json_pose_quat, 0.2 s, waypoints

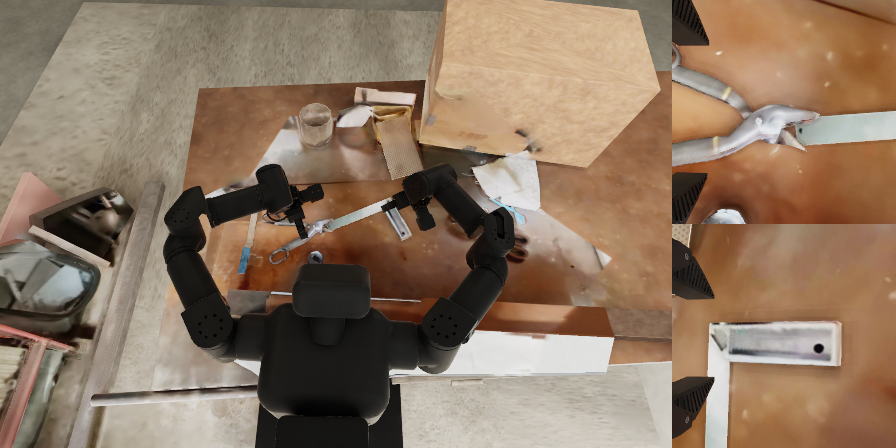R 585 -219 84, 39 12 -91, -44 89 -7, 74. L 496 132 85, 20 -4 -98, -92 -36 -17, 108. Camera -169 -26 1324, 47 2 -88, 4 -100 0
{"right": {"position": [0.585, -0.219, 0.084], "rotation": [0.210, -0.229, 0.950, 0.011], "gripper": 0.074}, "left": {"position": [0.496, 0.132, 0.085], "rotation": [0.040, -0.819, 0.565, -0.097], "gripper": 0.108}}

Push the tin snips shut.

{"left": {"position": [0.501, 0.122, 0.084], "rotation": [0.040, -0.789, 0.608, -0.078]}}
